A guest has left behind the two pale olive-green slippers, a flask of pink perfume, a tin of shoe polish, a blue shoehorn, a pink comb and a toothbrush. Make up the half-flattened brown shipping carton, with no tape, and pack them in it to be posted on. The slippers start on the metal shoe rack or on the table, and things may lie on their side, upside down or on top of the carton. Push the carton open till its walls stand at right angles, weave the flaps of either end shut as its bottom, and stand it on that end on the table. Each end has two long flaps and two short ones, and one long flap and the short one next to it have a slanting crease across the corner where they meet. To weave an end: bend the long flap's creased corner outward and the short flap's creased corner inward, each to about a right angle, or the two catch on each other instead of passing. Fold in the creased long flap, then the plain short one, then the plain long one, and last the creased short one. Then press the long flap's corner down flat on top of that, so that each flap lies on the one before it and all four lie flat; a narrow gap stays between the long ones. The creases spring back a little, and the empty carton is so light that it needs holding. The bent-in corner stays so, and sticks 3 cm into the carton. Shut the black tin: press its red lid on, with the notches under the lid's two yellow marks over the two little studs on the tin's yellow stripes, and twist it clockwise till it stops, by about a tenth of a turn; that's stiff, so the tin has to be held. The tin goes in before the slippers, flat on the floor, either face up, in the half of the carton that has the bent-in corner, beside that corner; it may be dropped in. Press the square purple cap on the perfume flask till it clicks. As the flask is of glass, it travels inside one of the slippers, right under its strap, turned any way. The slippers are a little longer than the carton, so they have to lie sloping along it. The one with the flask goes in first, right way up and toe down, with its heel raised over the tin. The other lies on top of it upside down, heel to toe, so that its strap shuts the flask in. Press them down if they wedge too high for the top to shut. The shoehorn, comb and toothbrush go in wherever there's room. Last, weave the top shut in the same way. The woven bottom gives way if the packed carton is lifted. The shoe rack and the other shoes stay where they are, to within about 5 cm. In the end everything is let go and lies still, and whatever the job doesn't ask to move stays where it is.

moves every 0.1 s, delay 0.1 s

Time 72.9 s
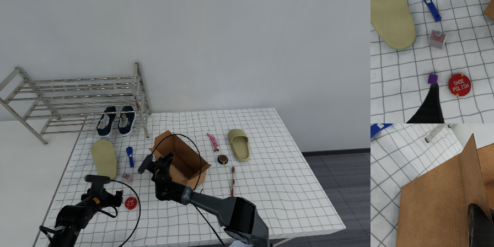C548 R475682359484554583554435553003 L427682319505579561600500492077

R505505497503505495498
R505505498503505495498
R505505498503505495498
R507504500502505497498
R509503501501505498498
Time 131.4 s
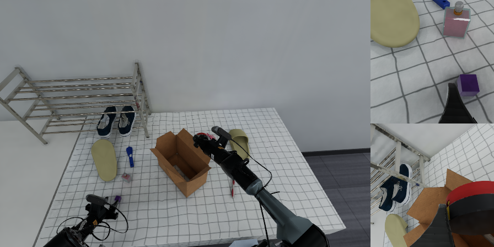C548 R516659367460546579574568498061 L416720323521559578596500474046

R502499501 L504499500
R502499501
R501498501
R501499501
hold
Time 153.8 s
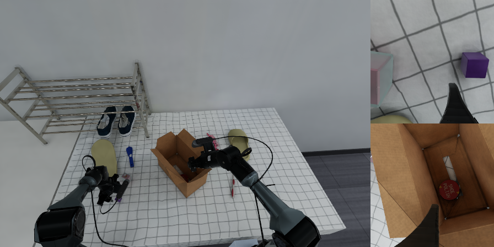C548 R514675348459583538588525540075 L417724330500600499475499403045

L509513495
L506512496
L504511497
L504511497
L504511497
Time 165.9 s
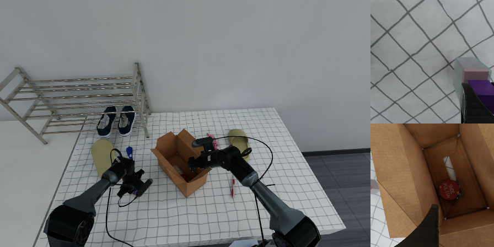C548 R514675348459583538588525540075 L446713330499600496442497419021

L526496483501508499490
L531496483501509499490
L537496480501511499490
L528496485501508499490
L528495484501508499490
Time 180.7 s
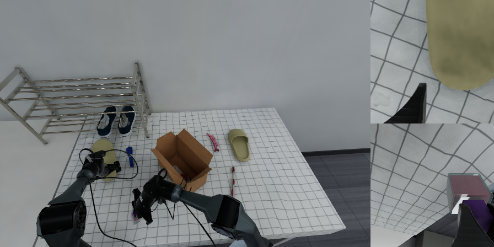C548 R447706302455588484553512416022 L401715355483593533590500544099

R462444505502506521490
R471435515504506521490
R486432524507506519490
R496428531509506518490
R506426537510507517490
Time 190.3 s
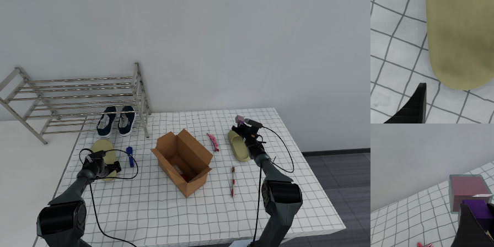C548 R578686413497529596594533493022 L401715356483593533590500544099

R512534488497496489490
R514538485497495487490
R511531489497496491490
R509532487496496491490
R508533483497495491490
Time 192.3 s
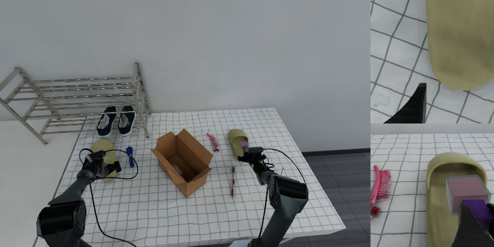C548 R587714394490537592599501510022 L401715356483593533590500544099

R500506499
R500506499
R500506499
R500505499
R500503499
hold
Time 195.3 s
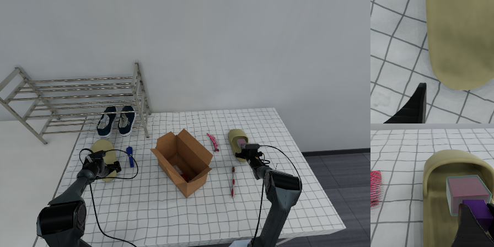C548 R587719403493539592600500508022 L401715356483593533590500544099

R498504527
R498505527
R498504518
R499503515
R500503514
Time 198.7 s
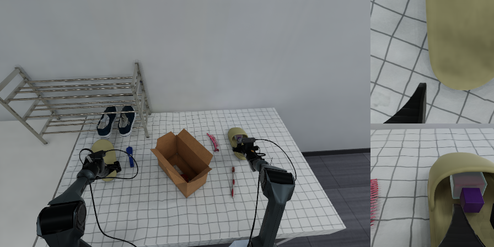C548 R585720410492542590600501508034 L401715356483593533590500544099

R503499477
R502500481498500500500
R501500482497500500500
R502500482
R502502484497500500500
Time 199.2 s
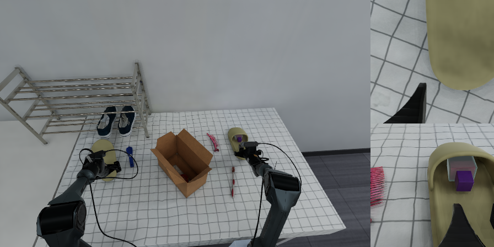C548 R585719402492545589600501509034 L401715356483593533590500544099

R503504485497501500500
R503504486497501500500
R503504487497501500500
R503504487497501500500
R503505487497501500500
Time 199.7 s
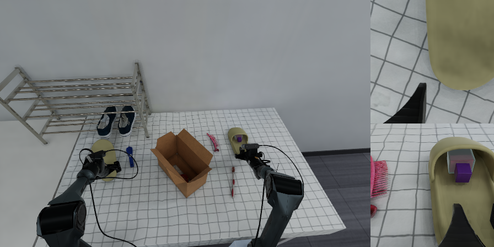C548 R586719398492547588600500509034 L401715356483593533590500544099

R502505490497501500540
R503505493498501501540
R503504495498501501540
R503504496498501501531
R502504496499500500518
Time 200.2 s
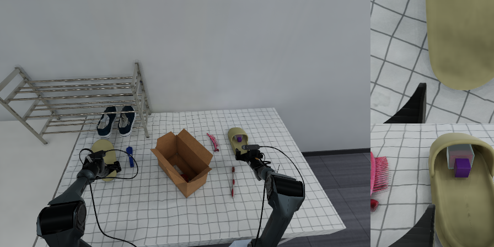C548 R586719396492548587600501509093 L401715356483593533590500544099

R503503496499500500506
R502502497
R501501498
hold
hold
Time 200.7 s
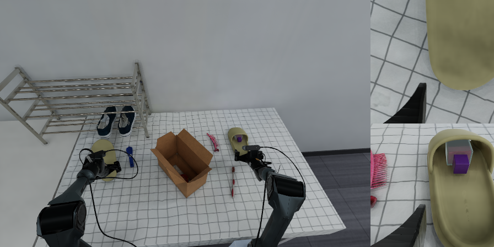C548 R586720395492549587600501508098 L401715356483593533590500544099

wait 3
R501509500
R501516500
R502521500
R502522500
R502517501
R502513503
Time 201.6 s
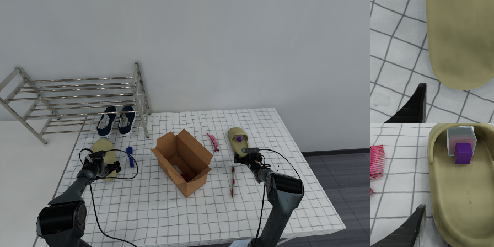C548 R586726395491549587600501509098 L401715356483593533590500544099

R501511504
R501511506
R501509507
R501507509
R501504509
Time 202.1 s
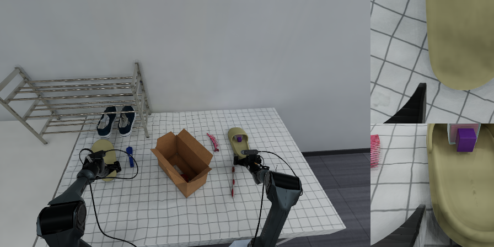C548 R587730395492551586600502509098 L401715356483593533590500544099

R500501508
R500500507
R500499506
R499499506
R499499505
R499498505
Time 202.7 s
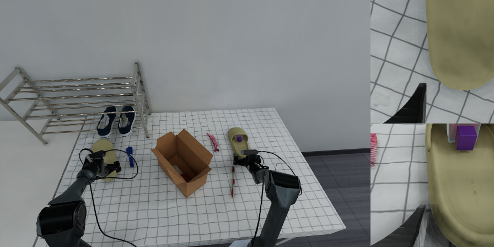C548 R587731396492550586600502509098 L401715356483593533590500544099

R500499504
R500499503
hold
hold
hold
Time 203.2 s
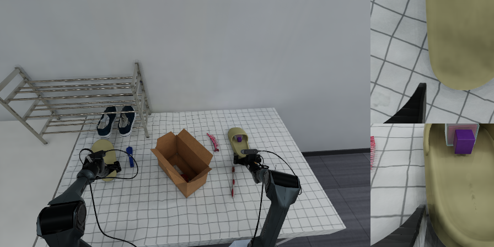C548 R587731397492549587600501508098 L401715356483593533590500544099

R499500500500500500460
R499500500500500500460
R499500500500500500460
R499500500500500500460
R499500500500500500460
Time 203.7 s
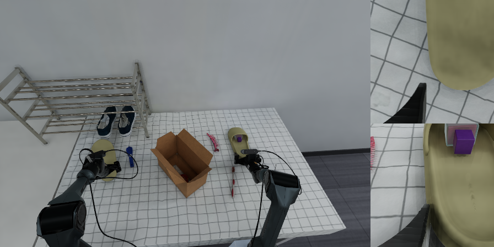C548 R587731397492549587600501508091 L401715356483593533590500544099

hold
hold
hold
hold
R500500500500500500514
R500500500500500500510
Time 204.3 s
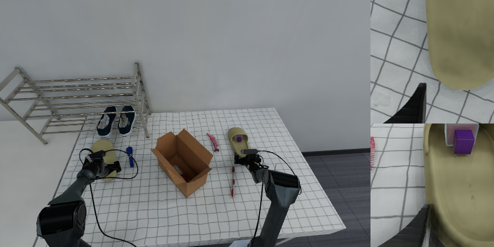C548 R587731397493549587600501508091 L401715356483593533590500544099

R500500500500500500508
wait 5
R500500502
R500500505
R500500505
R500501503
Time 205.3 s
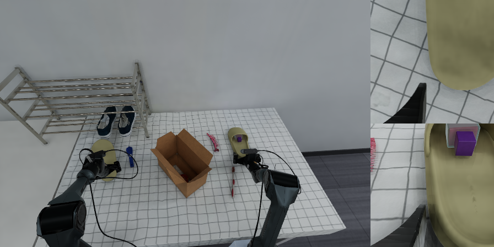C548 R587730398492548587600501508098 L401715356483593533590500544099

R500502501
R500502500
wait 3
R500502500
hold
hold
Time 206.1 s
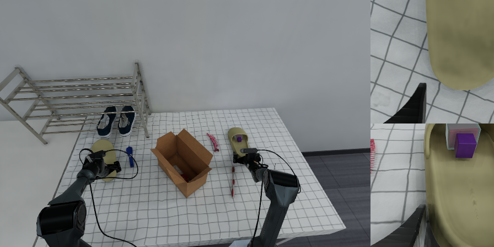C548 R587731399492549587600501508098 L401715356483593533590500544099

hold
R500500500500500500460
R500500500500500500460
R500500500500500500460
R500500500500500500460
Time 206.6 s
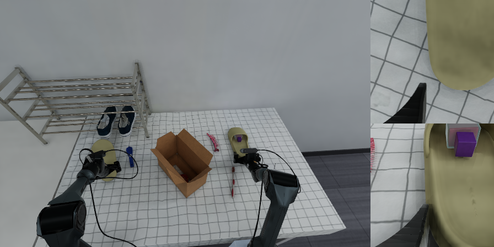C548 R587731398492549587600501508093 L401715356483593533590500544099

R500500500500500500460
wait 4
R500477500
R500455500
R501459500
R500466504504499500490
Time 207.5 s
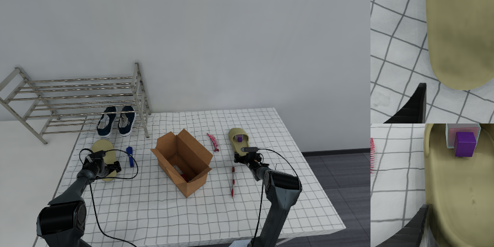C548 R588726397494554584600502506093 L401715356483593533590500544099

R499476506506498499490
R499481506506498499490
R499482506506498499490
R498481506506498499490
R498483506505498499490
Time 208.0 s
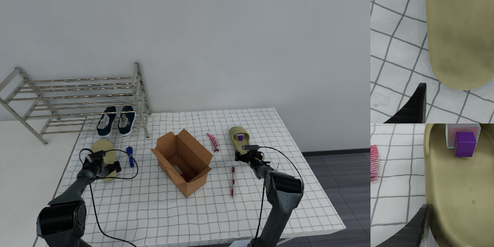C548 R587724397493553584600502507093 L401715356483593533590500544099

R499486505505499500490
R499491504503499500490
R499496502
hold
hold
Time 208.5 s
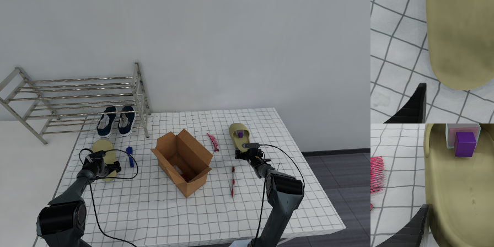C548 R587720399492550586600501509093 L401715356483593533590500544099

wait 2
R491480503500501496490
R482459507499501492490
R474444507499500490490
R469440504499500490490
R468444495497500493490
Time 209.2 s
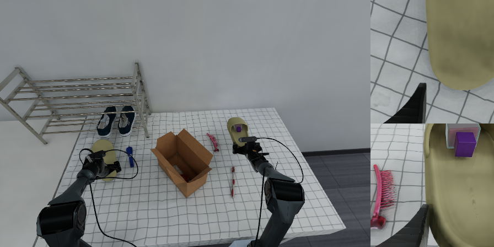C548 R580703401496549587599491509093 L401715356483593533590500544099

R467449489496500494490
R466452482495499497490
R465453479495498498490
R463455474494496499490
R462456470494495500490
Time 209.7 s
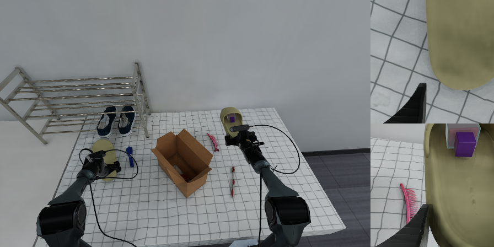C548 R565680395497551586598486512093 L401715356483593533590500544099

R462460465494494500490
R462462461494493501490
R464465457493492501490
R464466455493491501490
R469473457493491501490
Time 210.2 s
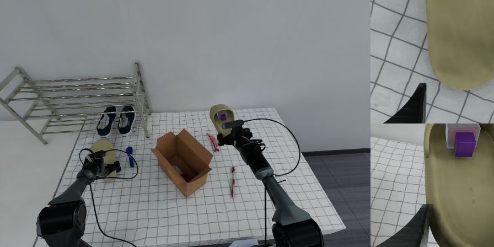C548 R550661379488556582597488523093 L401715356483593533590500544099

R474480461494491501490
R477484463494492501490
R485492475495494500490
R485493474495493500490
R482492470495492500490
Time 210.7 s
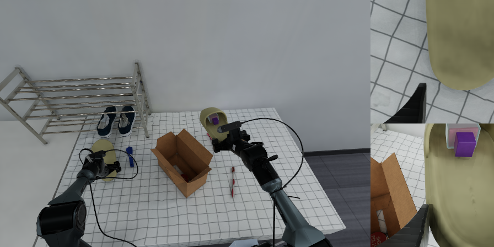C548 R542653366479560577594491533093 L401715356483593533590500544099

R479490464494490500490
R484493473495492500490
R483498473495491500490
R480502469493489499490
R477504464492487499490
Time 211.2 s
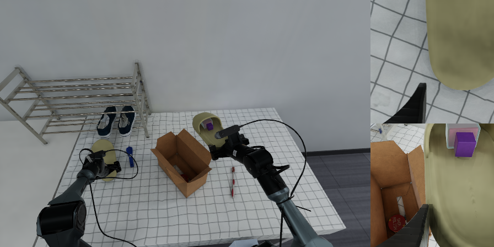C548 R535648354470563572590493544093 L401715356483593533590500544099

R473515468490486498490
R470524474489486498490
R471530480489488497490
R481527487491492497490
R485529492491493496490
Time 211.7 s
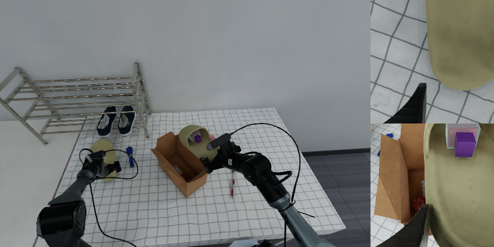C548 R525652343459569560581497559093 L401715356483593533590500544099

R486530495491494496490
R487531495491495496490
R487529495492495497490
R489526496493496497490
R490522497494496497490
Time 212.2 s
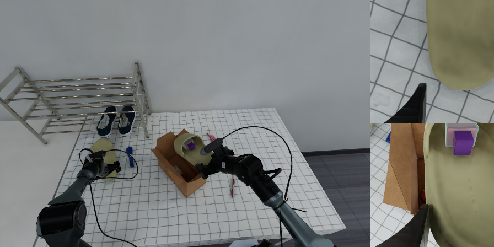C548 R522659341458574553578499563093 L401715356483593533590500544099

R491519498495497498490
R492519498495497498490
R492519498495497498490
R492519498495497498490
R493516498496497498490
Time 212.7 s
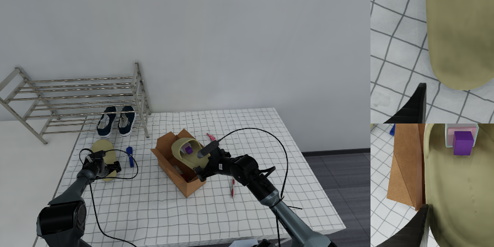C548 R520662340458576549576500565093 L401715356483593533590500544099

R494514499496498499490
R496512500497498499490
R496512500497499499490
R497511500497499498490
R497511499497499498490
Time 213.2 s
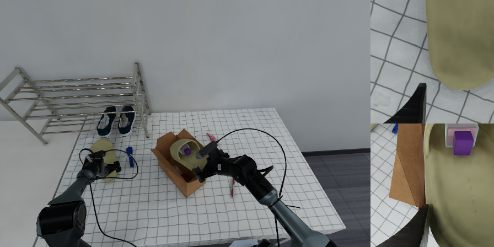C548 R519663340457576548575500566093 L401715356483593533590500544099

R498510499497499499490
R499506499
R500503500
hold
hold
